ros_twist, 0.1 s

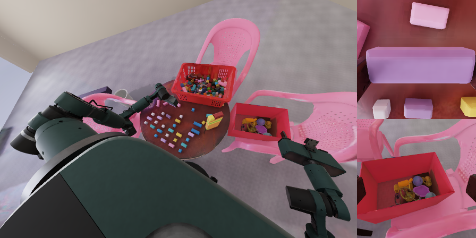R 587 -300 284, 85 8 -53, 9 -100 0, 86. L 562 435 85, 18 0 -98, -2 -100 0, 70. Base. Head 33 69. Camera 251 35 825, 26 34 -90, 53 -84 -16

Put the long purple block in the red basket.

right_twist: {linear: {x: 0.000, y: 0.000, z: 0.000}, angular: {x: 0.00, y: 0.00, z: 0.00}}
right_gripper: {position: 0.086}
left_twist: {linear: {x: -0.014, y: 0.020, z: 0.259}, angular: {x: 0.03, y: -0.26, z: -0.21}}
left_gripper: {position: 0.059}
cmd_vel: {linear: {x: 0.000, y: 0.000}, angular: {z: 0.00}}
head: {pan: 0.00, tilt: 0.00}
